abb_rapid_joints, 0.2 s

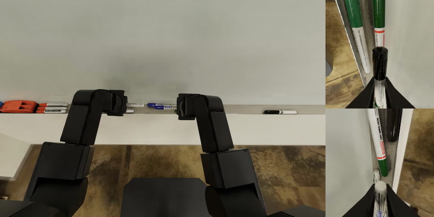R joints -12 -9 8 -91 -111 -74 -23, 539 -56 66, 46 13 -88, -88 1 -47, 17. L joints 15 -12 -7 90 117 75 6, 556 194 66, 45 -19 -87, 88 -5 47, 16. Torso joints 0. Base. Camera 218 26 622, 50 0 -87, 0 -100 0
T_ROB_R: MoveAbsJ [-12.2,-9.1,7.9,-90.5,-110.8,-73.9,-23.5], vmax, fine, tool0;
T_ROB_R: g_MoveTo 16.9;
T_ROB_L: MoveAbsJ [14.7,-11.7,-6.9,90.1,117.2,74.9,5.6], vmax, fine, tool0;
T_ROB_L: g_MoveTo 15.8;
Set_torso [0.0];
Set_base [0.0,0.0,0.0];

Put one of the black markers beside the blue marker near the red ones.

T_ROB_R: MoveAbsJ [-12.2,-12.2,7.9,-90.1,-112.6,-73.9,-29.2], vmax, fine, tool0;
T_ROB_R: g_MoveTo 3.0;
T_ROB_L: MoveAbsJ [14.1,-14.2,-5.3,90.1,114.5,73.7,-0.2], vmax, fine, tool0;
T_ROB_L: g_MoveTo 9.7;
